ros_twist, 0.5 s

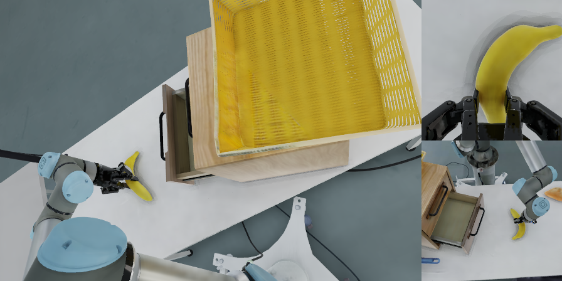R 385 472 23, -7 -21 -97, 71 -70 10, 38. Camera 350 -251 887, 20 43 -88, 9 -90 -42

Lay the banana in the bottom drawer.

twist: {linear: {x: 0.025, y: -0.035, z: 0.120}, angular: {x: 0.00, y: 0.00, z: 0.00}}
gripper: {position: 0.000}
